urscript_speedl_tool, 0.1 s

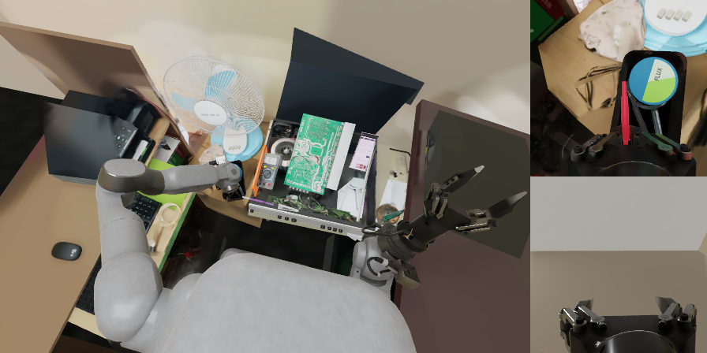R 382 408 151, 42 -84 35, 88 28 -38, 88. L -181 1174 417, -14 97 22, 94 6 32, 9. Camera 1028, 0 93 37, 100 0 0

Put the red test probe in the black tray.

speedl(in_tool([0.000, 0.000, 0.000, 0.00, 0.00, 0.00]), a=5) # right
rq_move(0) # right
speedl(in_tool([0.001, 0.000, 0.009, 0.00, 0.00, 0.00]), a=5) # left
rq_move(255) # left
